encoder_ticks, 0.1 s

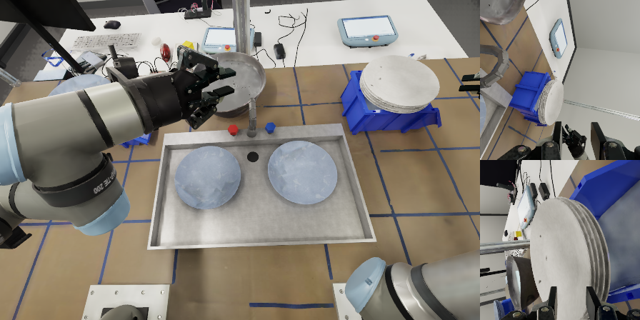R joints 37 -59 77 -81 -35 -33, 645 -652 237, 50 70 -51, -29 -42 -86, 31. L joints -94 -84 -123 -1 46 -77, 504 23 425, 59 -74 -33, 31 -17 94, 31. Camera 227 -10 687, 41 4 -91, -2 -100 -6
2465,1379,2922,1130,1650,1668,31,978,1090,653,2039,2574,1171,31

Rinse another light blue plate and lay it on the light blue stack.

2465,1379,2922,1130,1650,1668,31,1002,1114,672,1918,2614,1218,31
